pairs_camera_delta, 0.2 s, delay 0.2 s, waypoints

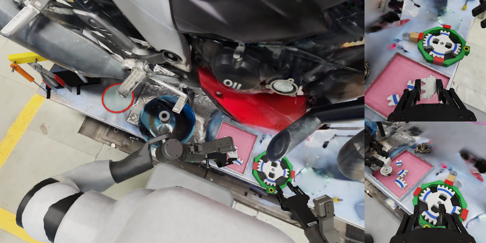R 340 219 741, -25 -62 75, 96 -28 9, 33. L 182 119 797, 86 11 50, 7 94 -33, 26. Camera 904, 0 -30 -95

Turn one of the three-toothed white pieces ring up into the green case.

R: position x=-1 y=-1 z=+0 grip=+1 | L: position x=-85 y=-2 z=-37 rotation rx=+5.8 ry=+8.3 rz=+12.2 grip=-26
